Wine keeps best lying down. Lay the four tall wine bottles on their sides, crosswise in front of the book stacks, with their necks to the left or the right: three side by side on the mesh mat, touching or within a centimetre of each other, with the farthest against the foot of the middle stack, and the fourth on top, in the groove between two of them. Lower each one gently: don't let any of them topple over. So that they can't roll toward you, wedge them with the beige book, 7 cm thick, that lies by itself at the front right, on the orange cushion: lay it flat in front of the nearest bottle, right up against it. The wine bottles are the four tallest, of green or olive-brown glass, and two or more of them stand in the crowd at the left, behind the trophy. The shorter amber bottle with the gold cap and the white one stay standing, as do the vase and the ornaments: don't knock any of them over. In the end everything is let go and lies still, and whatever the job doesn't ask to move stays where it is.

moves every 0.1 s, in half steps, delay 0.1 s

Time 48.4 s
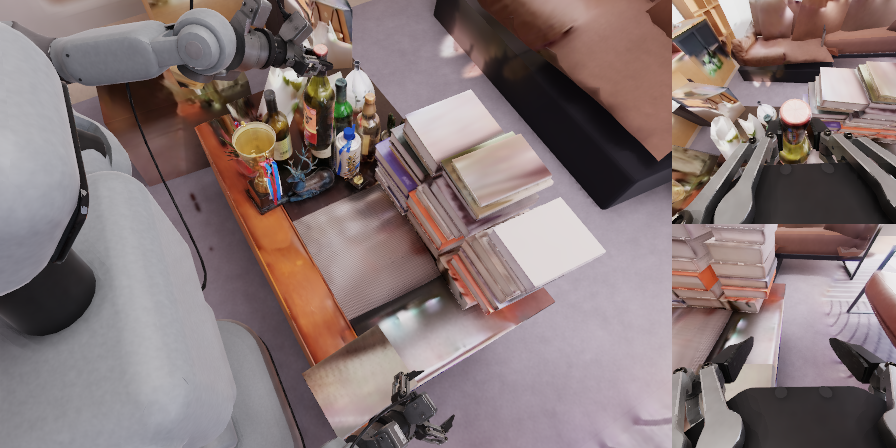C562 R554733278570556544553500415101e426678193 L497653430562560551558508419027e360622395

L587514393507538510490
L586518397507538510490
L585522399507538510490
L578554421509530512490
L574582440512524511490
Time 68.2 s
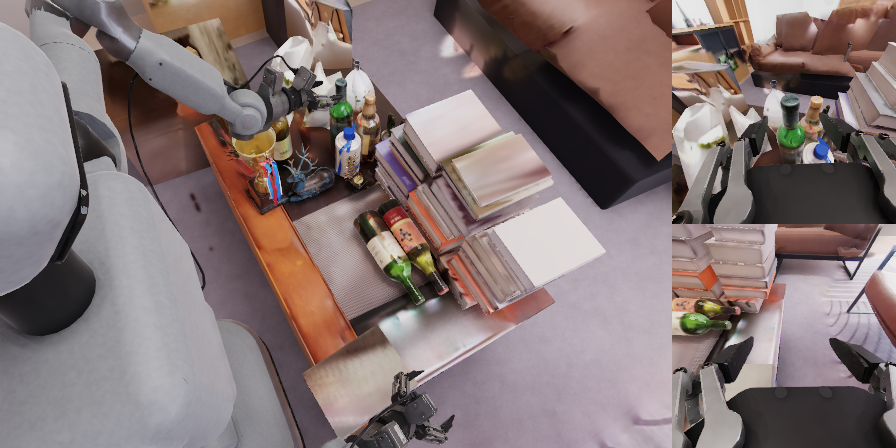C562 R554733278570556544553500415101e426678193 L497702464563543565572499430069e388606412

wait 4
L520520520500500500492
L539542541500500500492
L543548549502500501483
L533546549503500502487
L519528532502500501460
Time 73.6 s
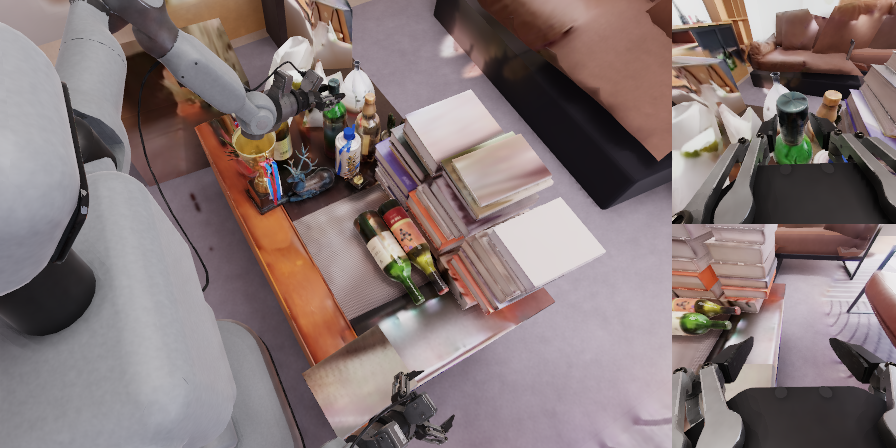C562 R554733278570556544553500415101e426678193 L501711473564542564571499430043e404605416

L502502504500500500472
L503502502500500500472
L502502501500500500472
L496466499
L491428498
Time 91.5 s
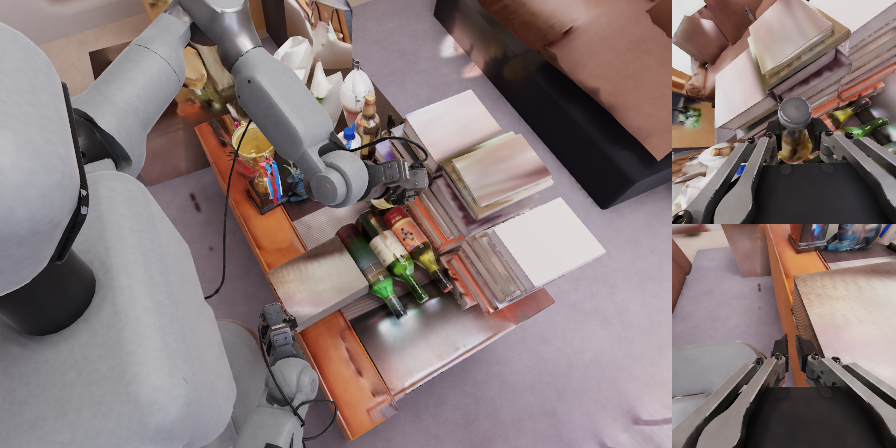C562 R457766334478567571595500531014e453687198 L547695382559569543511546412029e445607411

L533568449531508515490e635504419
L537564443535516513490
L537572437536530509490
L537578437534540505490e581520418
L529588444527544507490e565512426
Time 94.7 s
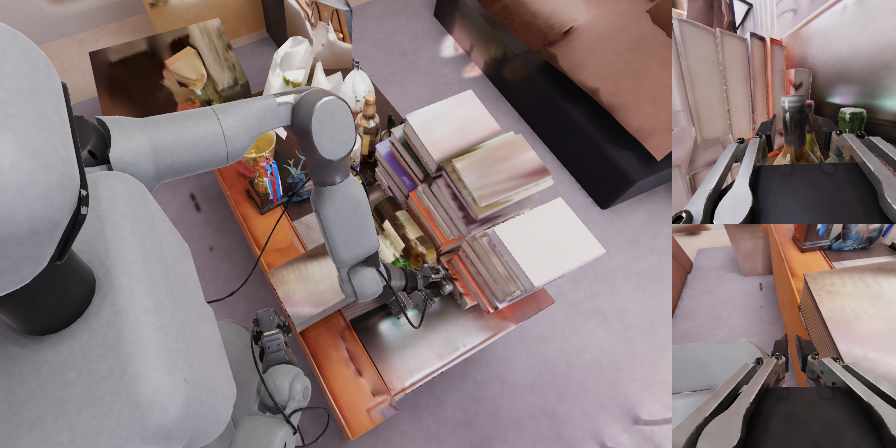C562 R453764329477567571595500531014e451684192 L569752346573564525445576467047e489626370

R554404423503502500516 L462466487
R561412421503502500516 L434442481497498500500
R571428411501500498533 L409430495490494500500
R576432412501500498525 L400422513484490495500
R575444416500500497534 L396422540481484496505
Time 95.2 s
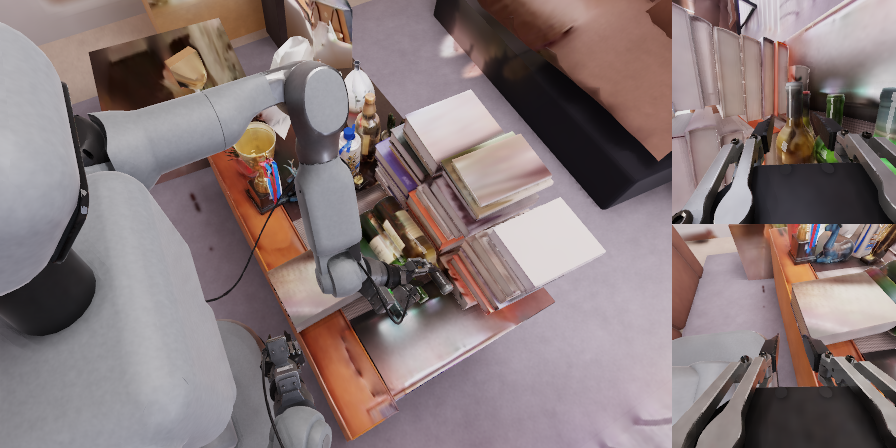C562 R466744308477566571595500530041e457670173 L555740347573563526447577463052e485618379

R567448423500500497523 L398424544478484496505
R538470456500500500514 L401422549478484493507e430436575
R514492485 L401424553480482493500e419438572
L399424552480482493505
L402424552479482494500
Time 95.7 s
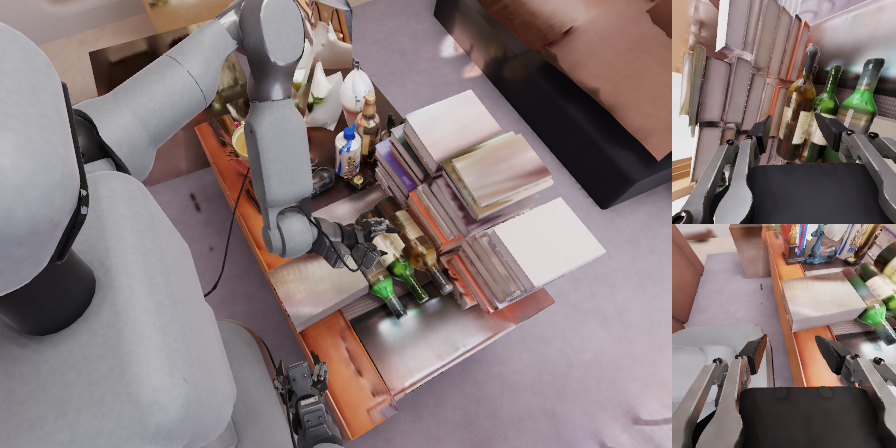C562 R476736296478566571595499531069e462658163 L531721361573563527460571443060e465604399

L401424553479482494505
L403422553479484492500
L399426555479482494505e309440545
L401424556479480494500e277442526
L412426552480482493505
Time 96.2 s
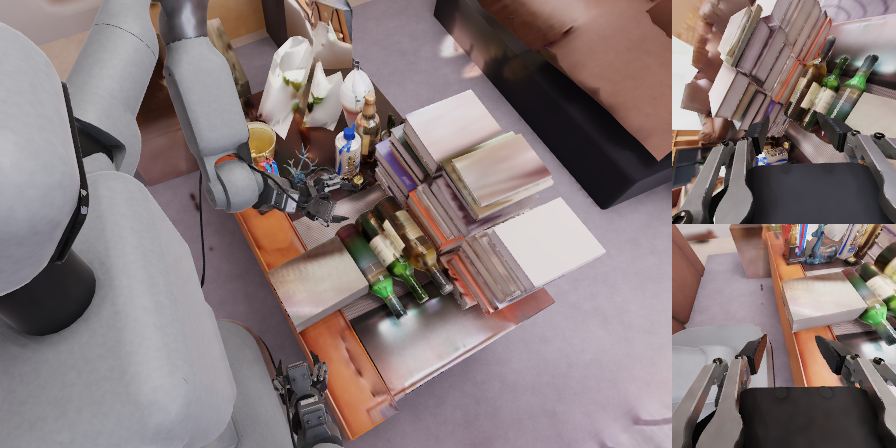C562 R476736296477566571595500531069e462658163 L507702376573563527474562426066e429589413

L420430548482482491500
L454456528489490494500
L483480512
L499496502e492496497
L501498496
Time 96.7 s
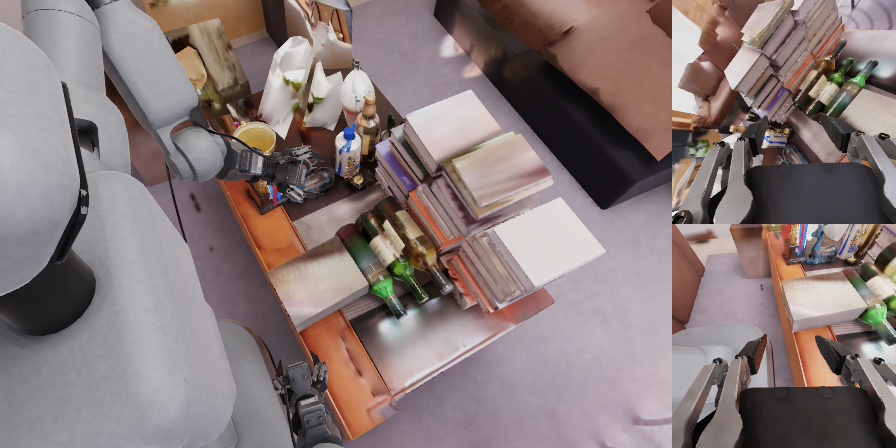C562 R476736296477566571595500531069e462658163 L494692384572563528483555418070e402575410

hold
hold
hold
hold
hold
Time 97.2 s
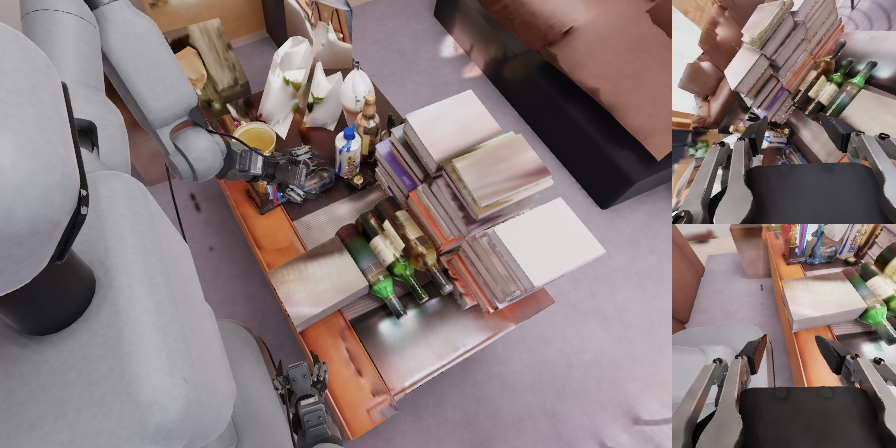C562 R476736296477566571595500531069e462658163 L494692384573563527483555418070e401576410

hold
hold
hold
hold
hold
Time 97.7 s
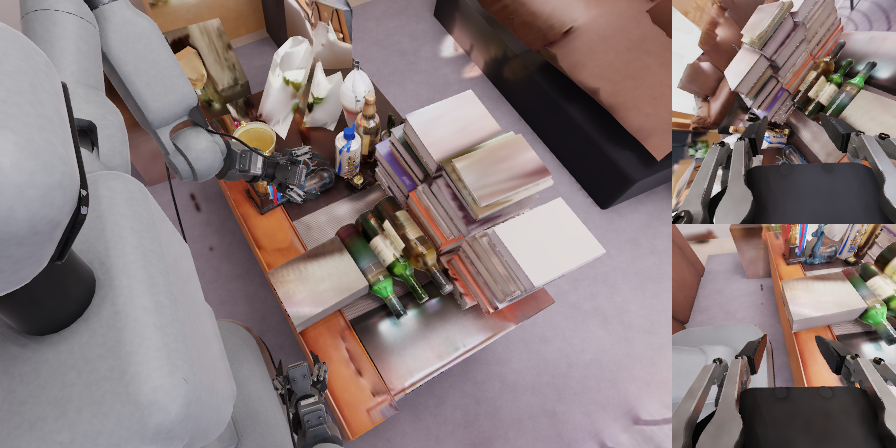C562 R476736296477566571595500531069e462658163 L494691383573563527483555418070e401576410

hold
hold
hold
hold
hold
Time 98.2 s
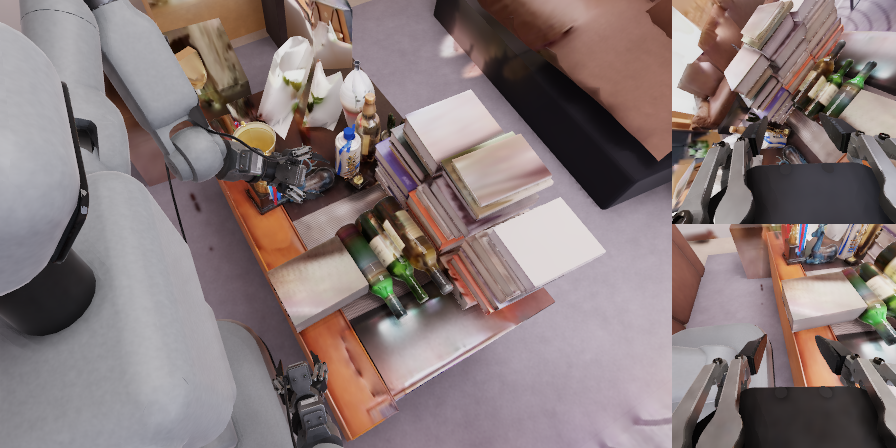C562 R476736296477566571595500531069e462658163 L494691383573563527483555418070e401576410

done
